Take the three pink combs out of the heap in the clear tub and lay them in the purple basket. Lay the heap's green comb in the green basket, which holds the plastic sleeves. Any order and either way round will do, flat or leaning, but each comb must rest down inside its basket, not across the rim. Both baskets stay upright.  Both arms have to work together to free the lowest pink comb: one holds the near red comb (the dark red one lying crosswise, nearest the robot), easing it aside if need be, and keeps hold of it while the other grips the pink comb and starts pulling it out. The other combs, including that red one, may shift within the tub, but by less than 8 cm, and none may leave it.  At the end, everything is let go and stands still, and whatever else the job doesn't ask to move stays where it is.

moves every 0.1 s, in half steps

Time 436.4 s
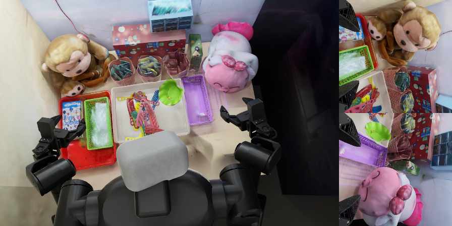C572 R568761346472558577594499535092e567754228 L399762330512558580599501484092e421754214

R468516506498502500500
R435534515496506500500
R395546520494506502500
R381552524494506502500
R371554523494504502500e449508513
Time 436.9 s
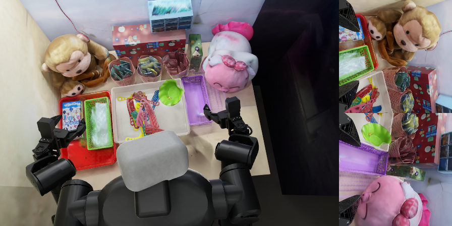C572 R551772351479561576596499527092e558756229 L399762330512558580599501484092e421754214

R375558521494506502500e455506516
R375554523494506502500
R375556523492506502500
R379554519492506500500
R381554518494506500500
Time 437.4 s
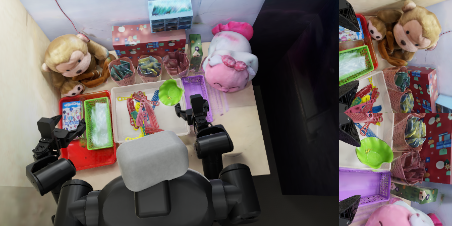C572 R521786356486566574598500519092e551758237 L399762330512558580599501484092e421754214

R377550513488510503490
R378552505482514503490
R377546507478520505474
R372550499472522506479e488494612
R374548497470522506469e484486617
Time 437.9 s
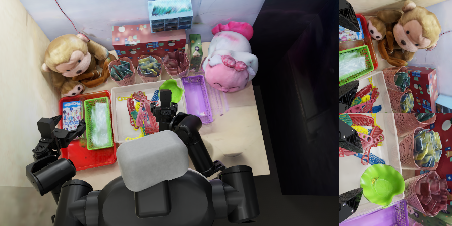C572 R494797357493577564600507502070e548758254 L399762330512558580599501484092e421754214

R378546493472520504478
R380544494472522504468
R380544492470522504477e468442642
R414544499484510499485
R451544509500498494495
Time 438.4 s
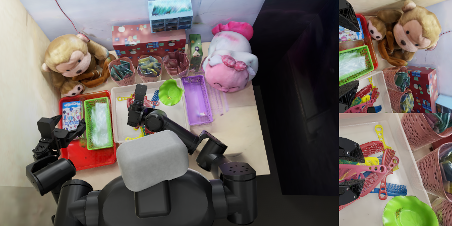C572 R464811355499590544598511481031e541748283 L399762330512558580599501484092e421754214

R476530503
R494508502
R498498502
hold
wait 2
R503518512502502500500
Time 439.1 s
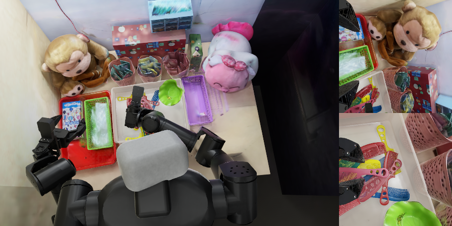C572 R462814355499590545598510482031e539746287 L399762330512558580599501484092e421754214

R505538522502504502500
R509542519
R507534514
R504528508
R504524504
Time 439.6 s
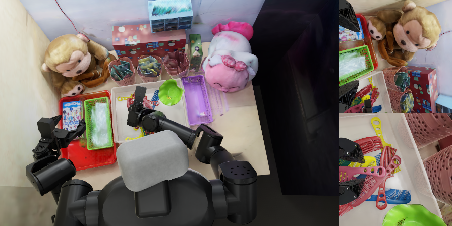C572 R463822359499589545597511480031e539744290 L399762330512558580599501484092e421754214

R502514500
R502504500
hold
hold
hold
R500498502500502500469
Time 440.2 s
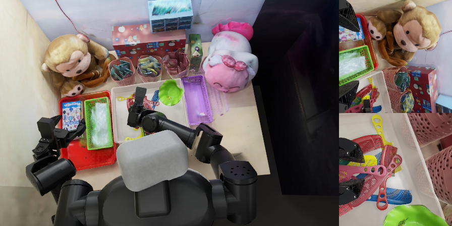C572 R463823359499589545597511480026e539744290 L399762330512558580599501484092e421754214

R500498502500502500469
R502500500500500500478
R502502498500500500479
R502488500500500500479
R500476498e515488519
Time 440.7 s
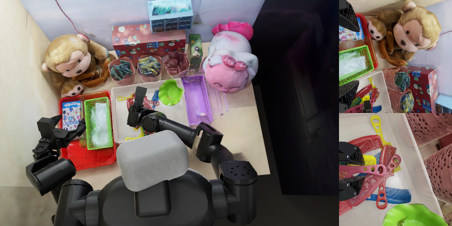C572 R464822359499590545597511479022e540743291 L399762330512558580599501484092e421754214

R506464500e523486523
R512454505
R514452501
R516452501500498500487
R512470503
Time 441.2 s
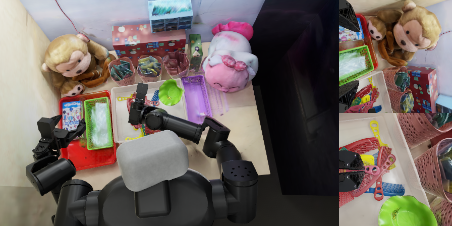C572 R467812359499589545597511480000e545742294 L399762330512558580599501484092e421754214

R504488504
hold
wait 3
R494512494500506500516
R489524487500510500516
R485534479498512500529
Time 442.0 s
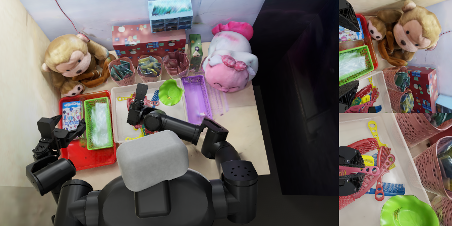C572 R466813358501589545596511475014e544742293 L399762330512558580599501484092e421754214

R487534479498512500520
R491522485500506500513
R496510492e498496504
Re502494508
hold
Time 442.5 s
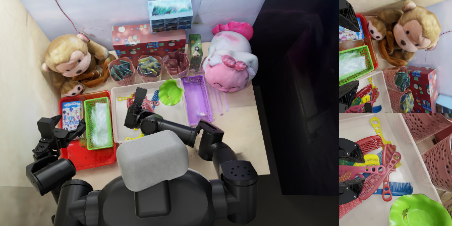C572 R465817355503590544595511472030e540743292 L399762330512558580599501484092e421754214

hold
hold
R497514510
R499530518500500498500
R501534512
R500528502
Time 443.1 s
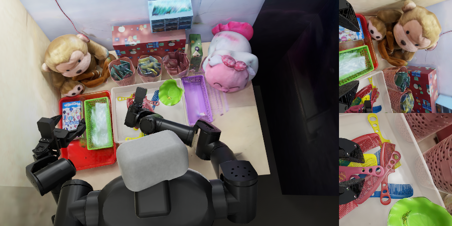C572 R464821358504590544595510472030e538742293 L399762330512558580599501484092e421754214

R500514500
R502504502
hold
hold
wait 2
R498502500500500500469
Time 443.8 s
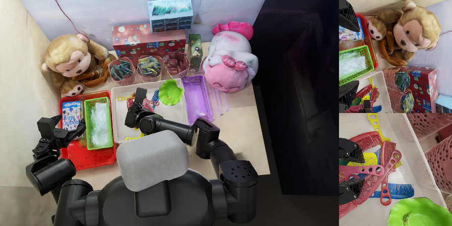C572 R465823358504589544595510472026e538741294 L399762330512558580599501484092e421754214

R498502500500500500469
R500500500500498500479
R500500500500500500479
R502486500500500500479
R502474498
